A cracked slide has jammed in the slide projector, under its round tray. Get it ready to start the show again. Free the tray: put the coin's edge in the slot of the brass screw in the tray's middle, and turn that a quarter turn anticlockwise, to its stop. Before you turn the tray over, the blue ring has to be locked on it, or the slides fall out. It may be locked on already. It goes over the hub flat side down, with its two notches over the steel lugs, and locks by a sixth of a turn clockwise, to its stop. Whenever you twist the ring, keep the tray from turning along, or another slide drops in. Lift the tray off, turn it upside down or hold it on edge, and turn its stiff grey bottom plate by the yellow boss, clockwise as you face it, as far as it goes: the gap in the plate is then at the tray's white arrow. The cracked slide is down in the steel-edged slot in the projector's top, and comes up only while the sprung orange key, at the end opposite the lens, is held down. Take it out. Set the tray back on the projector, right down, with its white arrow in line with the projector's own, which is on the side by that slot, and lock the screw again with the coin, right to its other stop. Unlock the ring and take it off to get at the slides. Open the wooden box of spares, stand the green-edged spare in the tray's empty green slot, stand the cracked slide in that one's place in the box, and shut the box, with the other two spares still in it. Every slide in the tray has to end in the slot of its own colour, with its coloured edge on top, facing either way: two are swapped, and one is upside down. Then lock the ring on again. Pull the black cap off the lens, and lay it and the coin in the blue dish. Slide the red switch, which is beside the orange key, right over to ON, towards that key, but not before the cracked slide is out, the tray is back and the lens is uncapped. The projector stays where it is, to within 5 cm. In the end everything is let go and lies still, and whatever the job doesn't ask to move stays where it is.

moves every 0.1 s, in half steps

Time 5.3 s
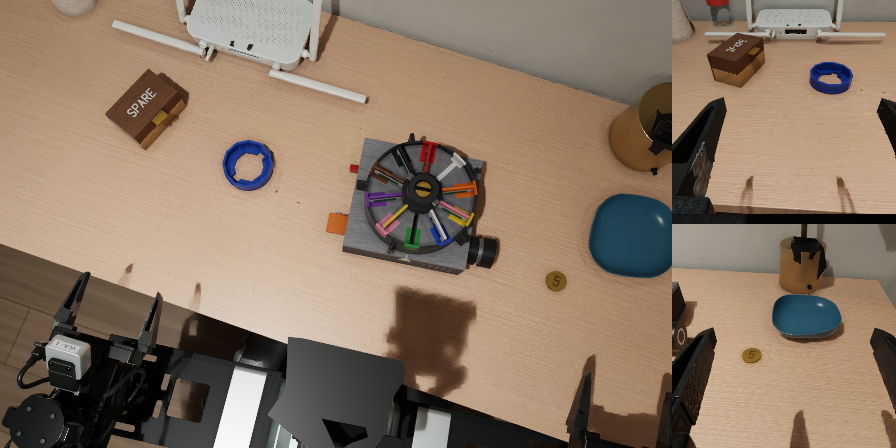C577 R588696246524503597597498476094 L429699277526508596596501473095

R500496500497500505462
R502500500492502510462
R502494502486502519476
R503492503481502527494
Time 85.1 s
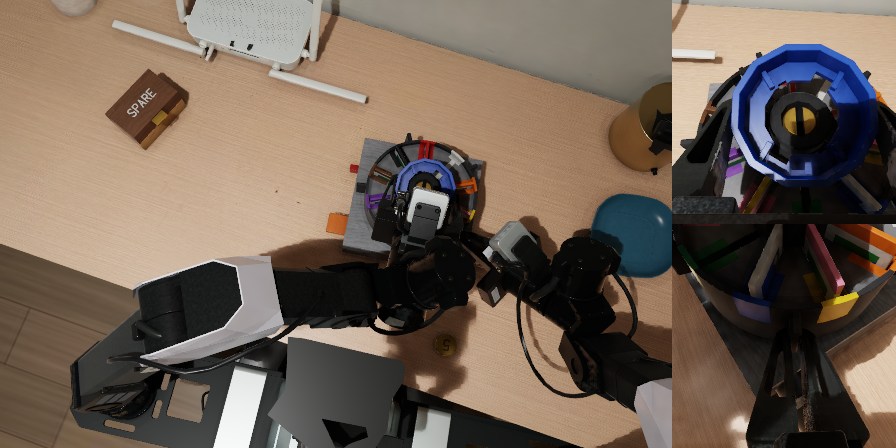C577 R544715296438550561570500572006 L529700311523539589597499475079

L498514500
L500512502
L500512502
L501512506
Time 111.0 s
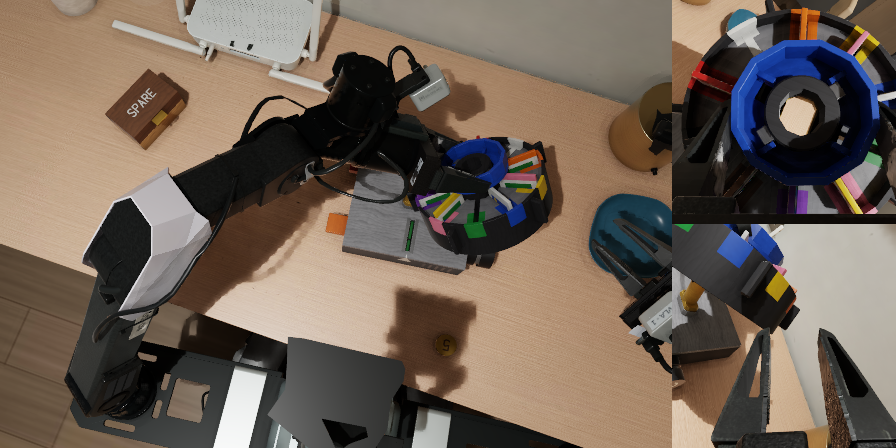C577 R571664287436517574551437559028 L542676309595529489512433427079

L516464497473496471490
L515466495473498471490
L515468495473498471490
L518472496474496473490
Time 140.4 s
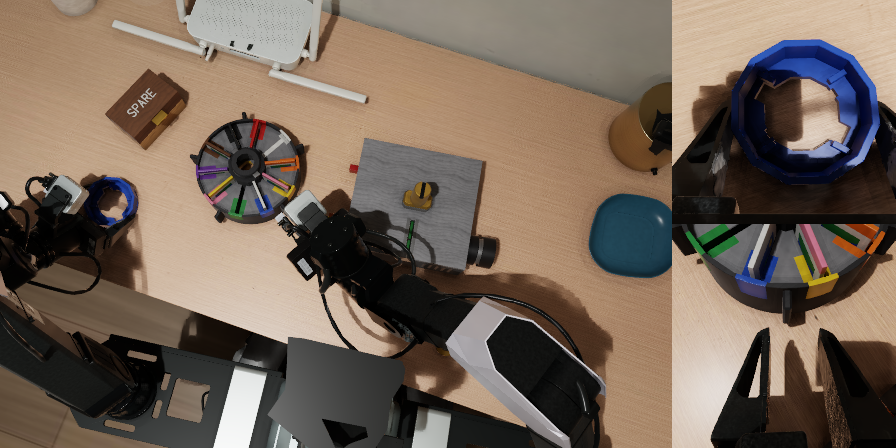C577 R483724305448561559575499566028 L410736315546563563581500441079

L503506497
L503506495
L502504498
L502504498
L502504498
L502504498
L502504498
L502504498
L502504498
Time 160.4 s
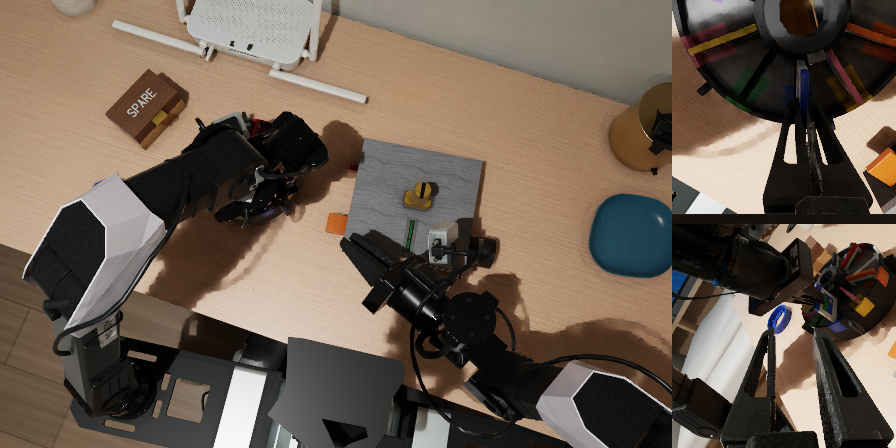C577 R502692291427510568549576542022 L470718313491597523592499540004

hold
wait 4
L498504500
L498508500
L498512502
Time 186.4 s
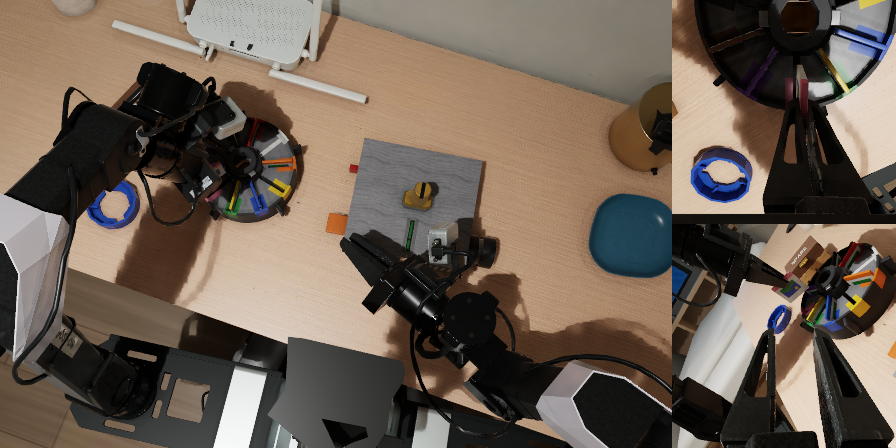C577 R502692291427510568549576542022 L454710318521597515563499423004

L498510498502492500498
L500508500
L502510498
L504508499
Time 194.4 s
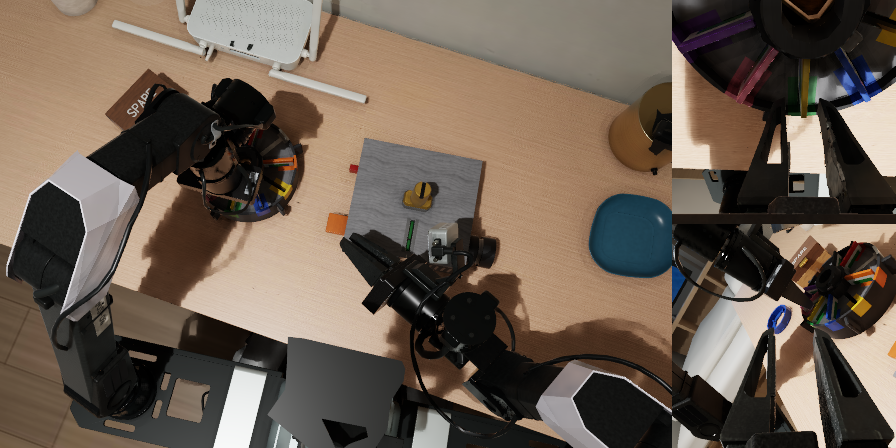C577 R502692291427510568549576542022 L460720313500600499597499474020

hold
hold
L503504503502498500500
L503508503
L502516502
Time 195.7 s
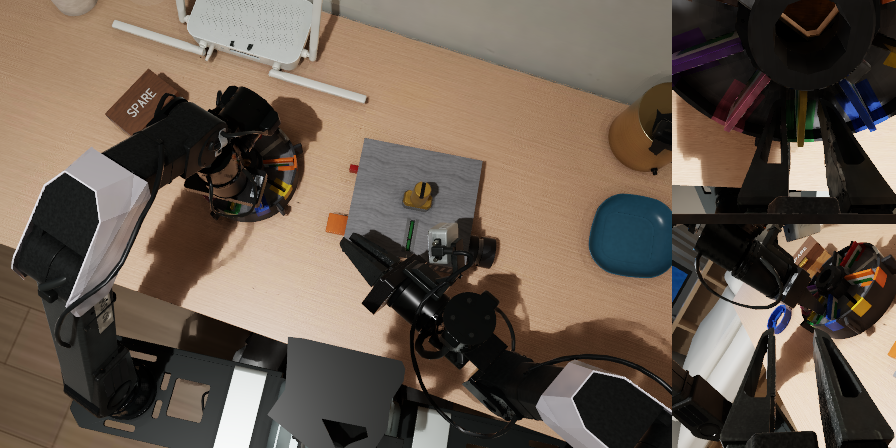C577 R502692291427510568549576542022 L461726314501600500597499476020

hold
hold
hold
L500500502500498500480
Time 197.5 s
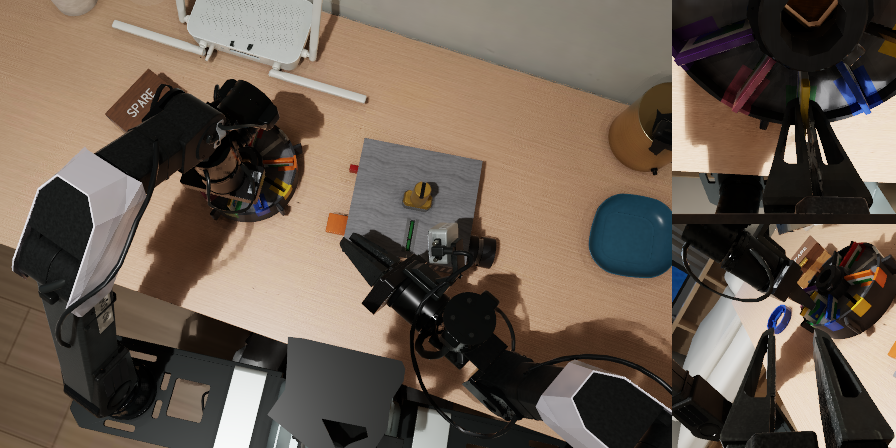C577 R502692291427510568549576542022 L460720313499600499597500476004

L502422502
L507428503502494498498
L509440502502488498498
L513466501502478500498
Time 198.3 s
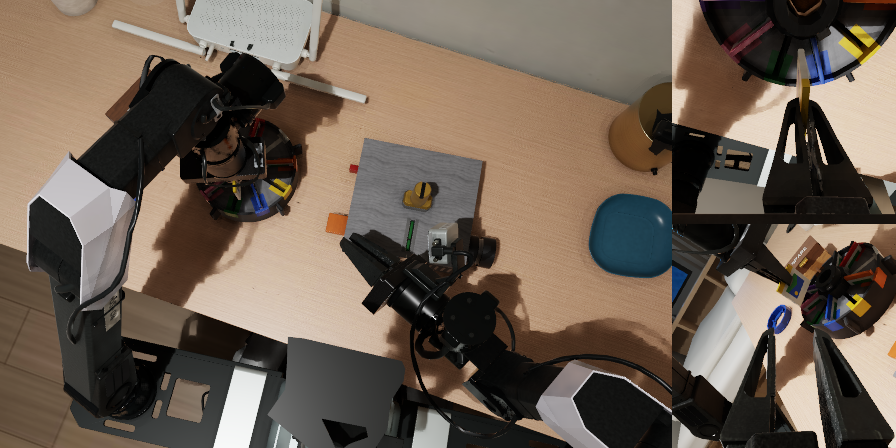C577 R502692291427510568549576542022 L463706315500600500600500507004

L519504502500464500498
L519504502500464500498
L518504500498464500498
L517504502498464500498
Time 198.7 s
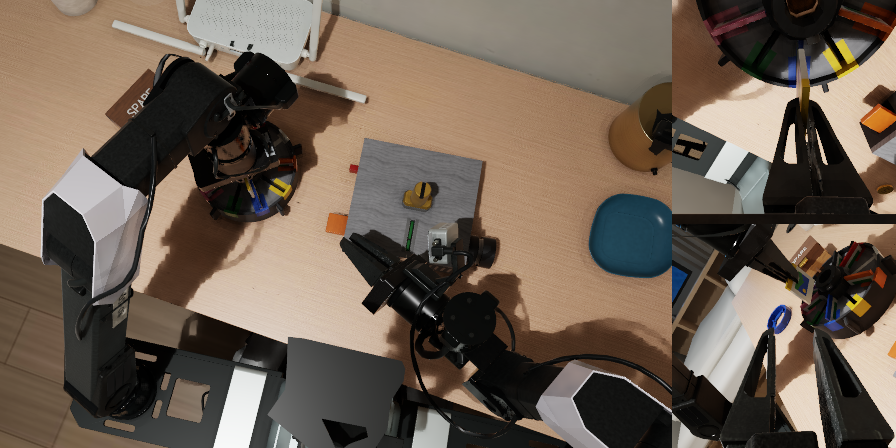C577 R502692291427510568549576542022 L467707315501600500594499535004

L517506502498464502498
L519506502500462502498
L519506502500464500498
L517506502500464500498
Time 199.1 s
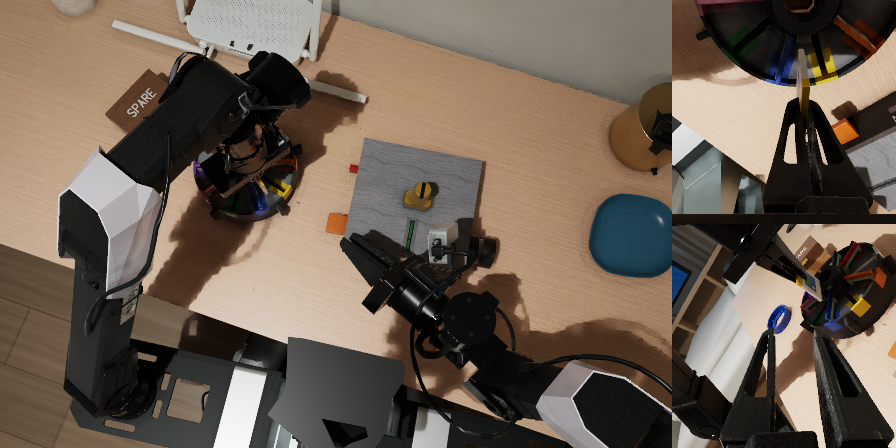C577 R502692291427510568549576542022 L470708316501600501578499563004

L517504502498464500498
L516504501498464500498
L517506502498464500498
L515512503498474502498
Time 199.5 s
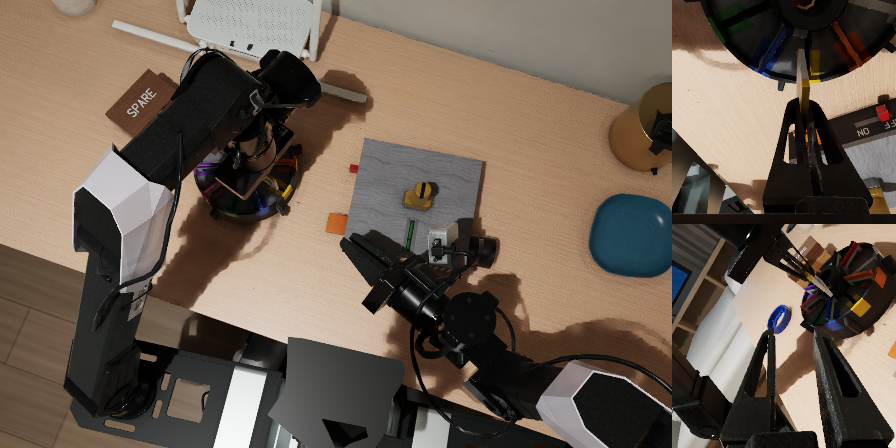C577 R502692291427510568549576542022 L473708317501600500560499580004

L511516504500484502498
L506516501498490500498
L502514502
L500514502
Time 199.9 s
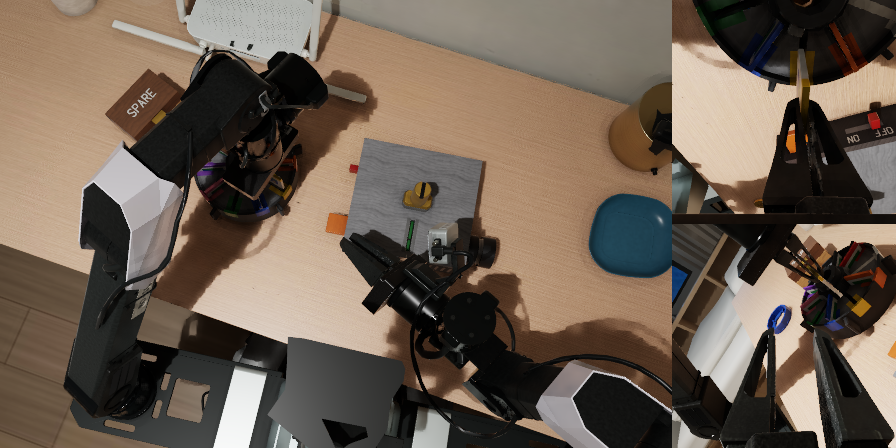C577 R502692291427510568549576542022 L475711318500600500554499584004

L500516502
L498514502
L498506500
hold
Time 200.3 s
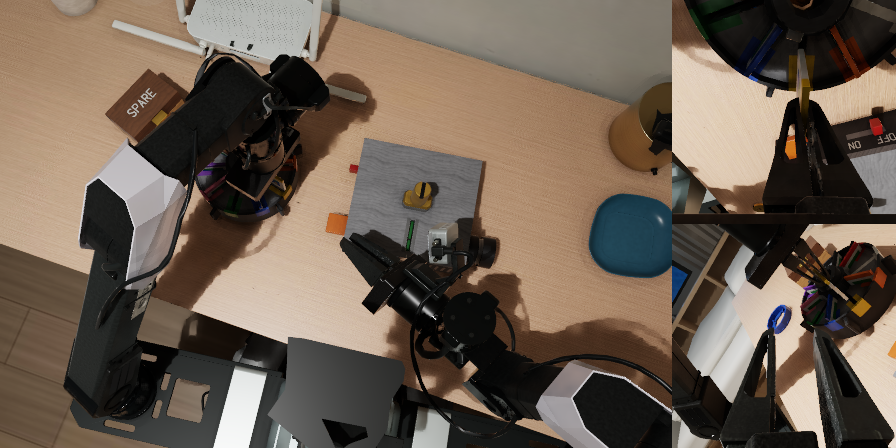C577 R502692291427510568549576542022 L475713318500600500553500585004

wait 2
L497504503500500502498
L497508505501500504498
L497514505
L499518504
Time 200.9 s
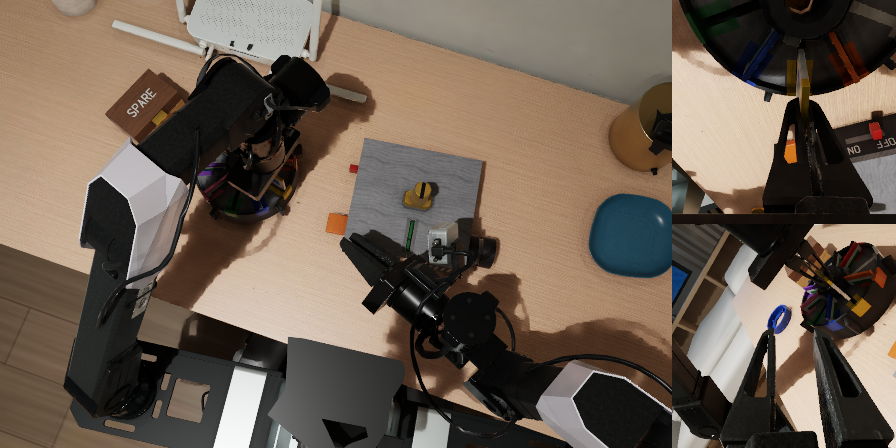C577 R502692291427510568549576542022 L475714318500600500553500585004

L497512503
L495508503
L493510506
L495512503
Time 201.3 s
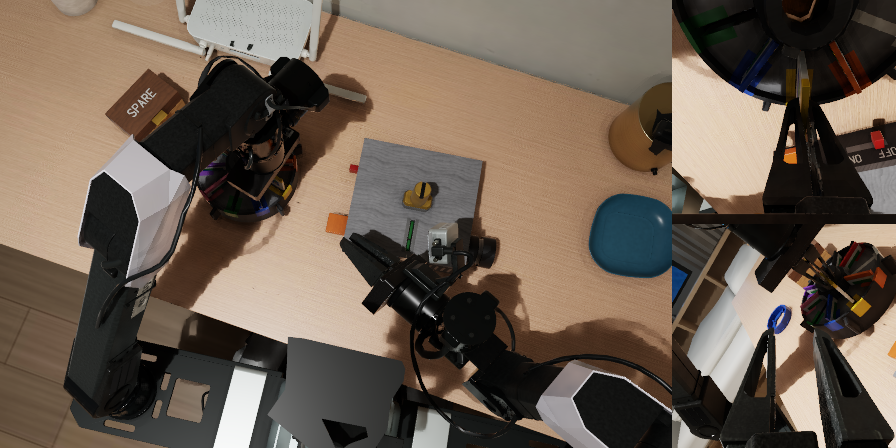C577 R502692291427510568549576542022 L474717319499600500553501585004

L496512501
L498510500
L498508500
L498504500
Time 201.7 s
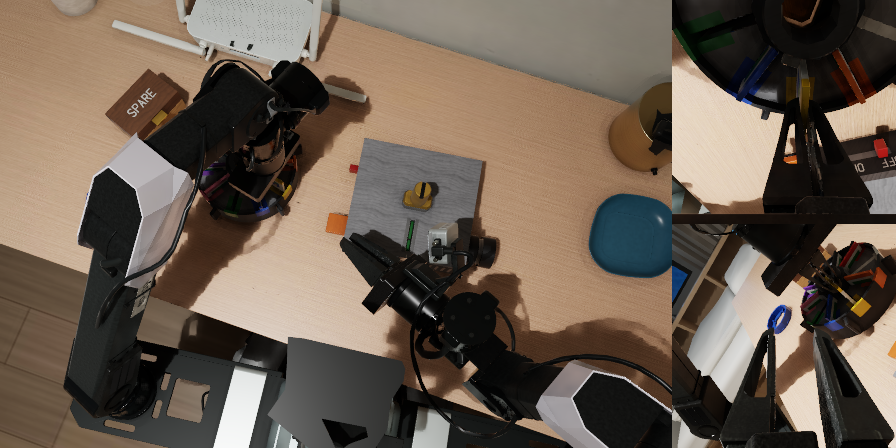C577 R502692291427510568549576542022 L474719319499600499553501585004

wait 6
L498500502
L501500504
hold
L498504502
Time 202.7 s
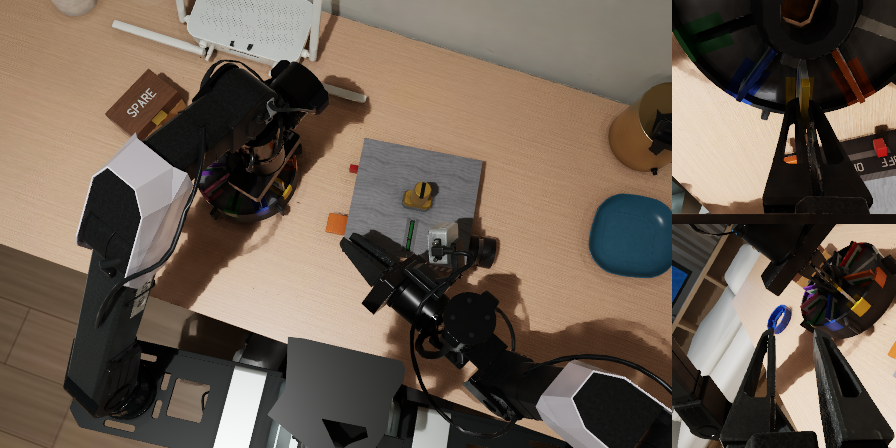C577 R502692291427510568549576542022 L474719319499600500553501585004

L498510500
L498514500
L498512500
L500506500
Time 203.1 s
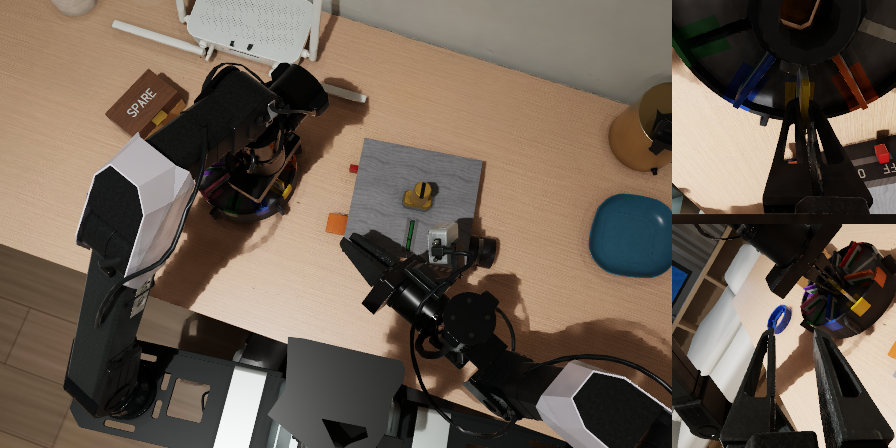C577 R502692291427510568549576542022 L474721319499600500553501585004

hold
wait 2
L500510500
L500518500
L500518498
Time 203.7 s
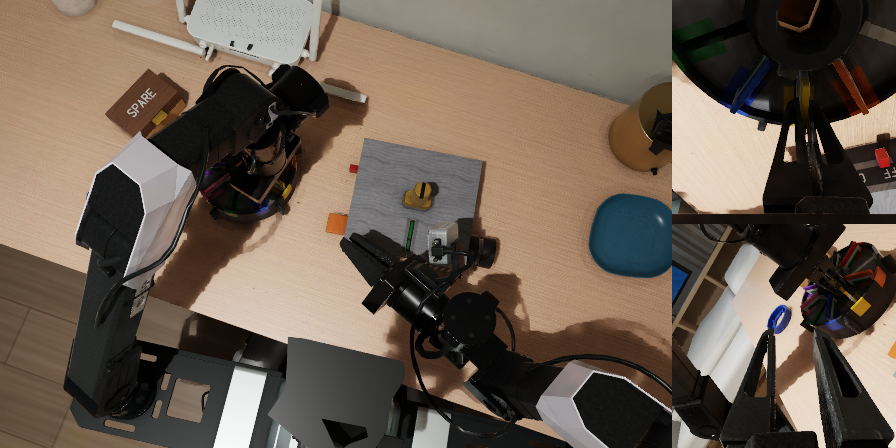C577 R502692291427510568549576542022 L474722319499600500553500585004

L500516498
L500516498
L502516498
L500512498
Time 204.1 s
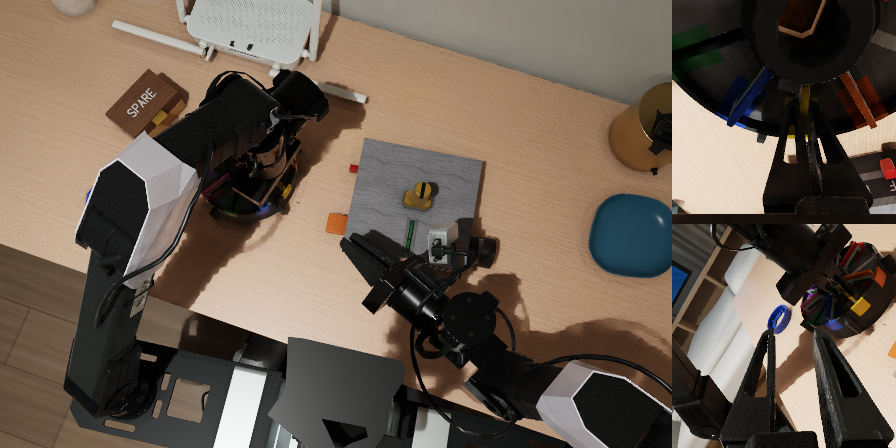C577 R502692291427510568549576542022 L474725319499600500553501585004

L502510498
L502506500
hold
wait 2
L502500500500502500518
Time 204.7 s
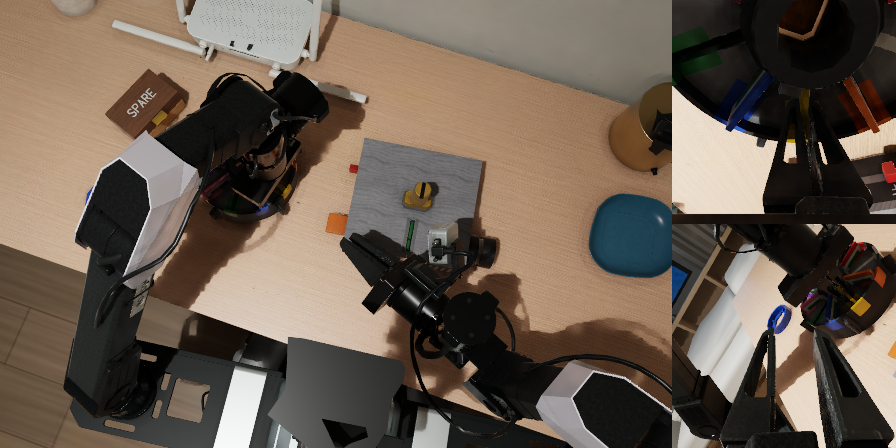C577 R502692291427510568549576542022 L474726319499600500553501585004

L500500500500502500518
L500502500500500500512
hold
hold
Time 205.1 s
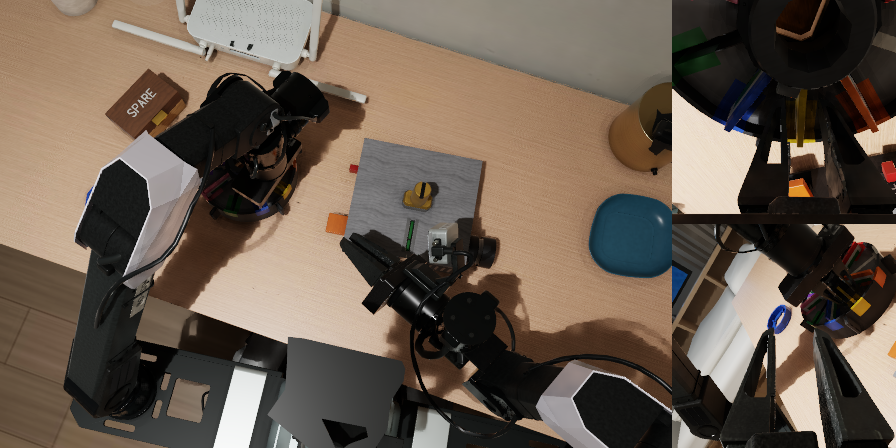C577 R502692291427510568549576542022 L474726319499600500554500584020

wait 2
L500494498
L500488500
L497464503502500502500
L493442506505502503500
L477428515511502512500
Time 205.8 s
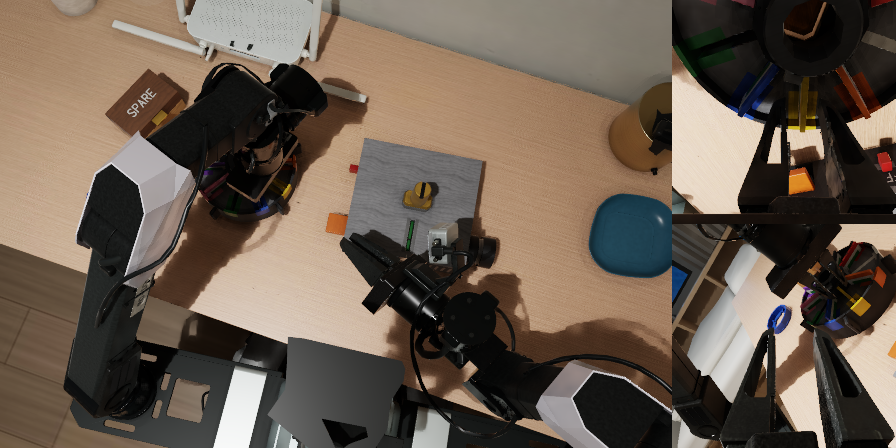C577 R502692291427510568549576542022 L472719320495600502554502584020

L464422524516504519500
L453440529522504524500
L448462532522506528500
L467484515512504518500
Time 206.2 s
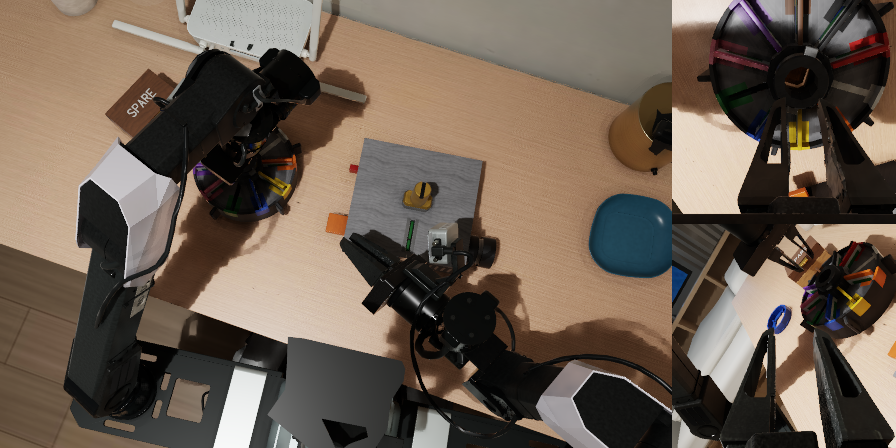C577 R502692291427510568549576542022 L463709325479597515556499583020

L465492518512502518500
L447494530520504526500
L437500532523506530500
L435506530523504530500
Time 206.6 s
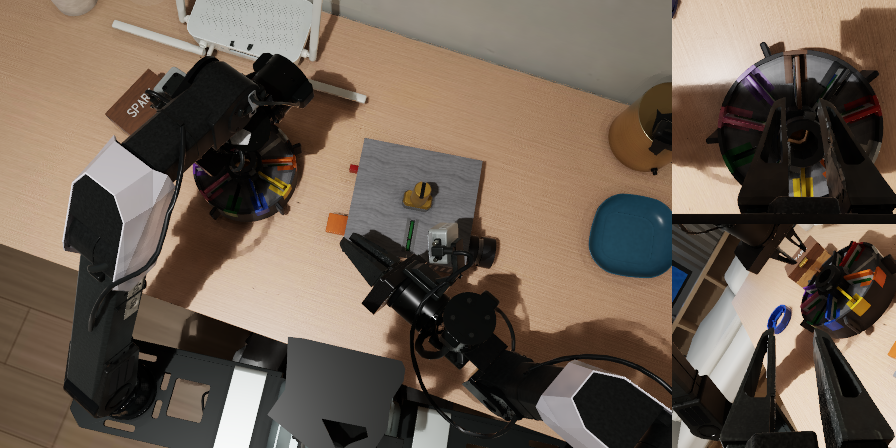C577 R502692291427510568549576542022 L453709332461587530560499580020

L436516528522504528500
L436526528520504528500
L456520514512500518500
L465530510511500512500
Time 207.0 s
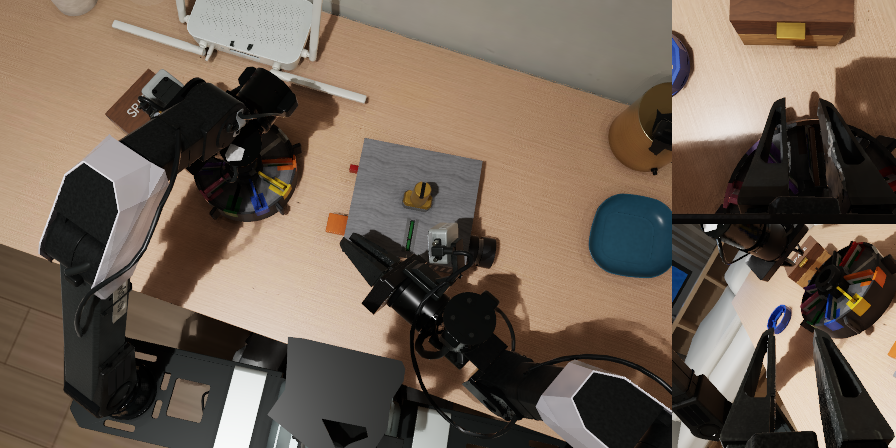C577 R502692291427510568549576542022 L443714337448575542562499579020

L469536517513502514500
L468540511509500514500
L475530507504500511500
L481526506501502506500
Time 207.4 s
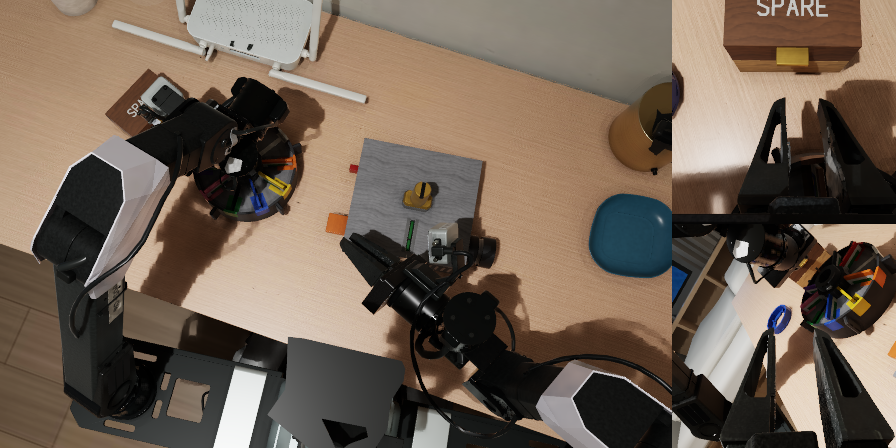C577 R502692291427510568549576542022 L438719340443568547563499578020

L485524507503500503500
L485520507
L489518504
L491516504500500502500
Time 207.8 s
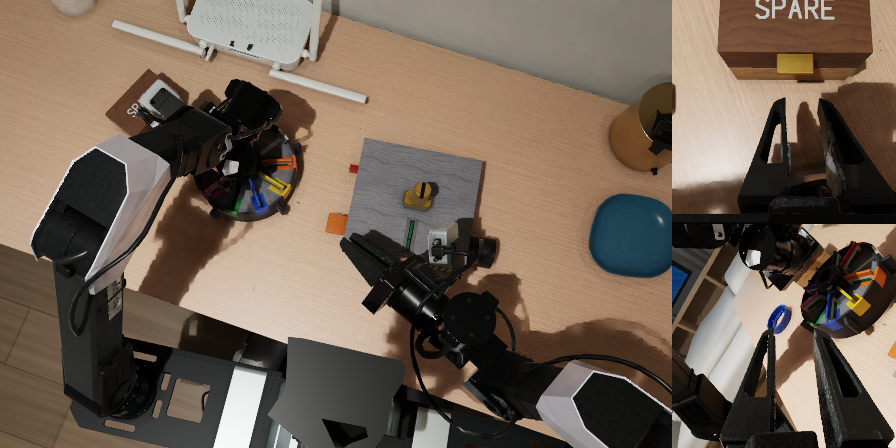C577 R502692291427510568549576542022 L436723341442566548563498578020

L491516504
L491514504500500502500
L491514504
L495510503500500502500
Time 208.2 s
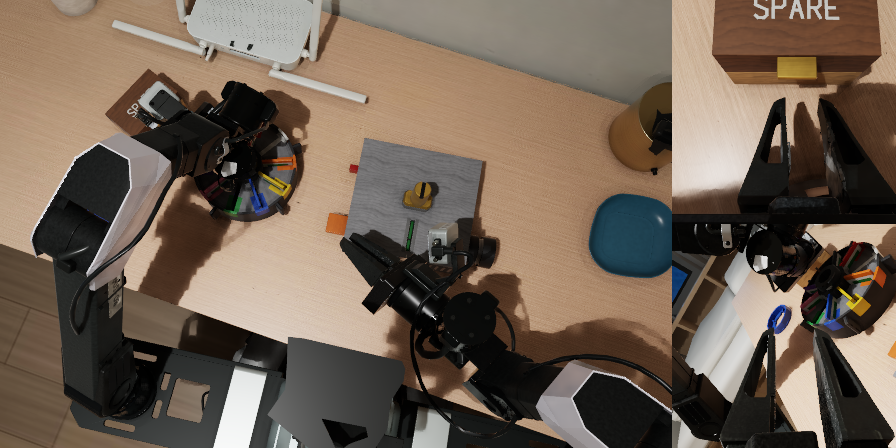C577 R502692291427510568549576542022 L434726342442565549563498577020

L496506501
hold
hold
hold
hold
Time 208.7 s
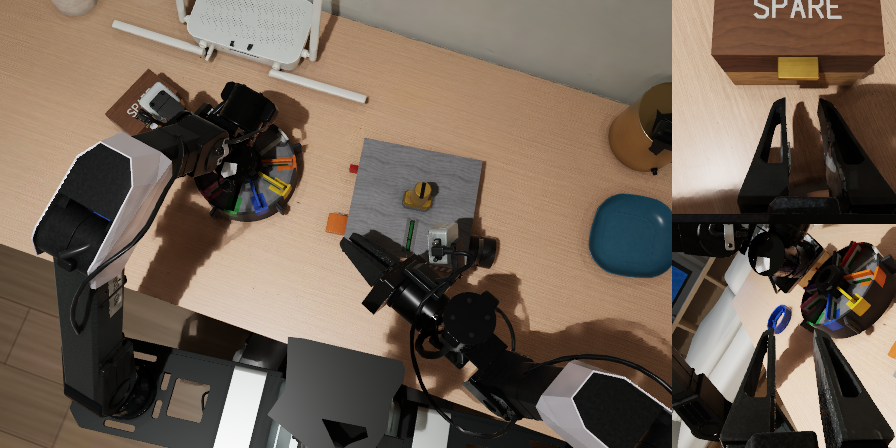C577 R502692291427510568549576542022 L434726342442565549563498577020

L500500500500500502487
L500500500500500500487
L500502500500500500494
hold
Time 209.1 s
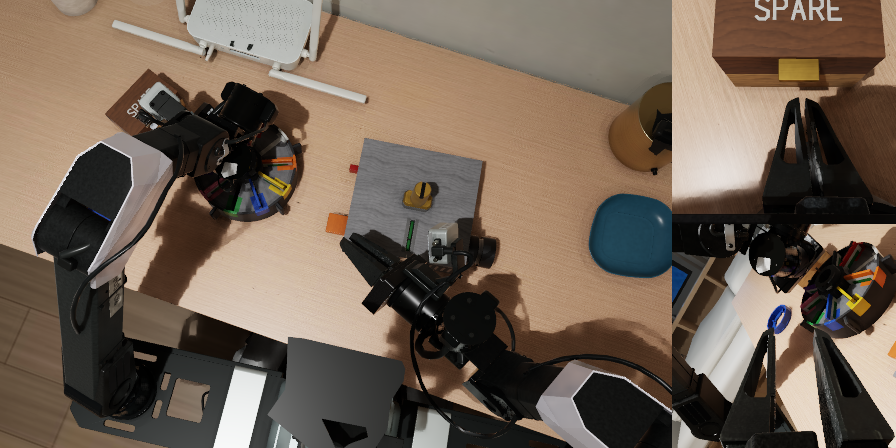C577 R502692291427510568549576542022 L434726342441564549563499578004

hold
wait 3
L498502502
L491510506
L482518510
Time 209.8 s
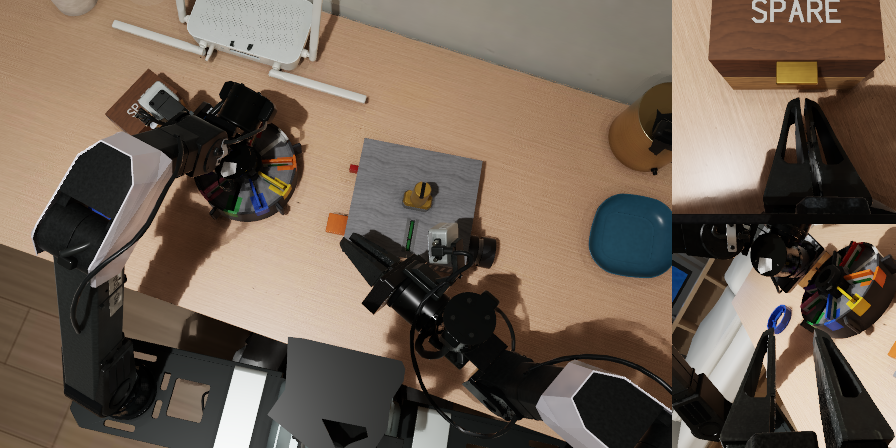C577 R502692291427510568549576542022 L433727343441564550564499577003

L478524511
L478524511
L487508505
L492492502498500498500
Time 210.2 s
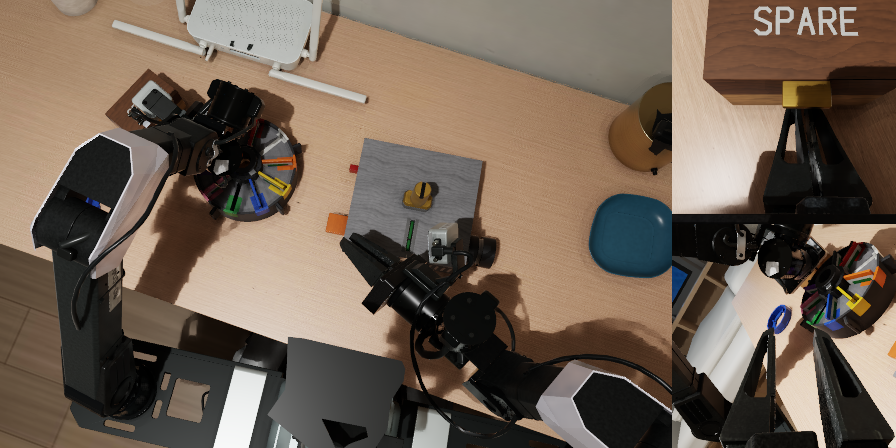C577 R502692291427510568549576542022 L430731345441564549563499578003

L500476500497500497500
L502466500497500495500
L501458504498500492500
L499458506498500492500
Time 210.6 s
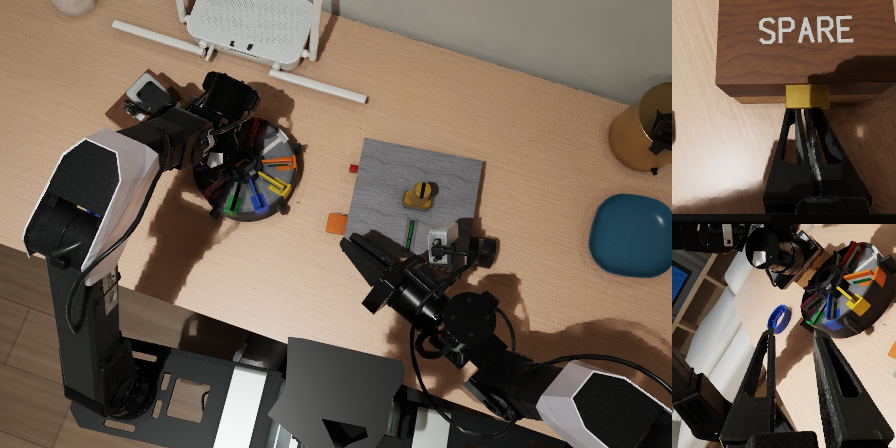C577 R502692291427510568549576542022 L430726344443568546564502577003

L494458510498498492500
L490458510498498492500
L486458513498498492500
L485458516498498492500
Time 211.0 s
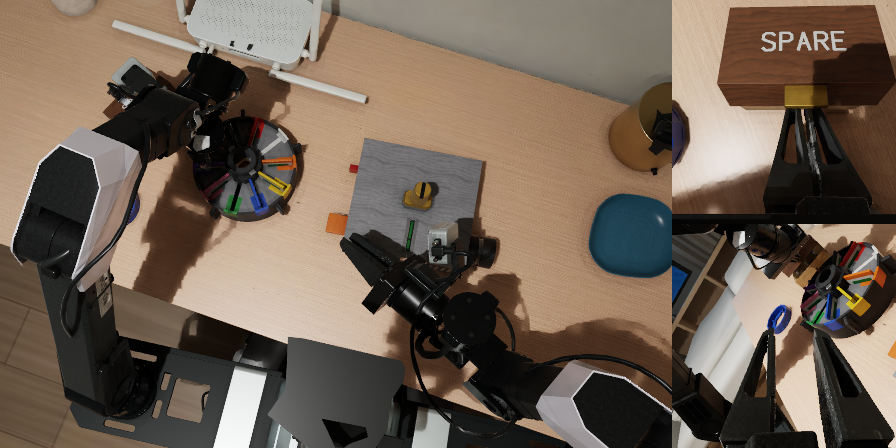C577 R502692291427510568549576542022 L428720346446573543564501577003

L481460518498498492500
L478462519496500493500
L476464520496498491500
L474464520498498490500
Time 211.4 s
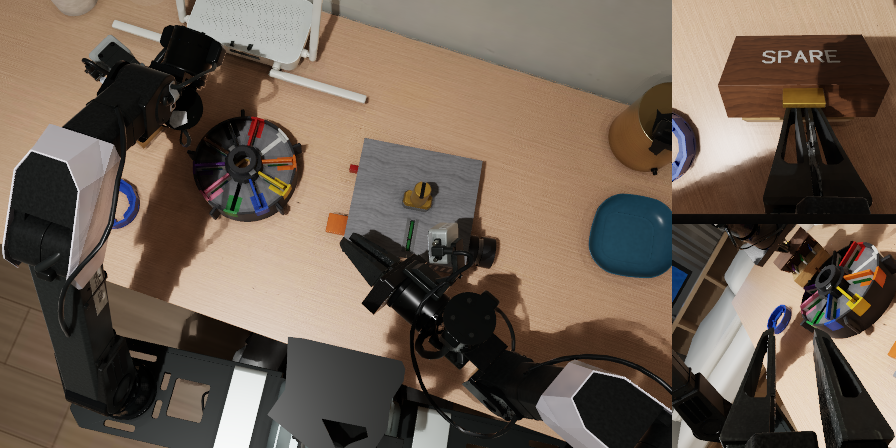C577 R502692291427510568549576542022 L425714349451577540564501577003

L472470522496498493500
L470474523496498493500
L469480525496498493500
L467486526497498495500
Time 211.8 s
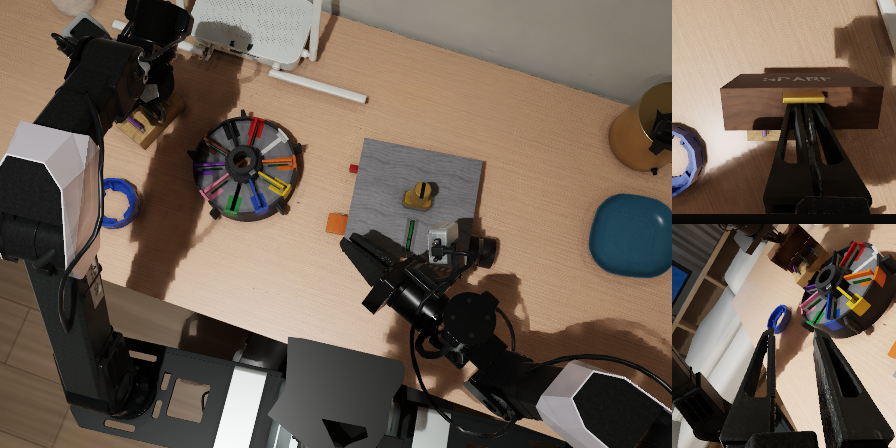C577 R502692291427510568549576542022 L420708353456581538564499577003

L477494517
L481498514
L483500514
L481500514
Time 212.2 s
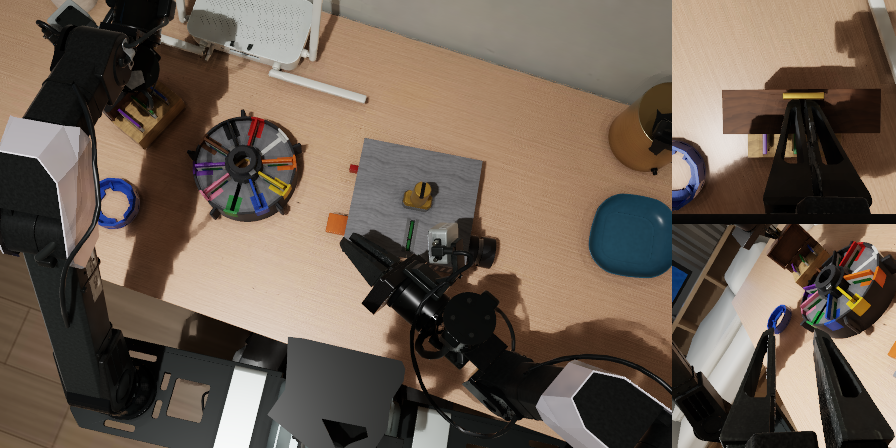C577 R502692291427510568549576542022 L416708356456581538564499577003

L486500511
L488502509
L488502509
L488504511
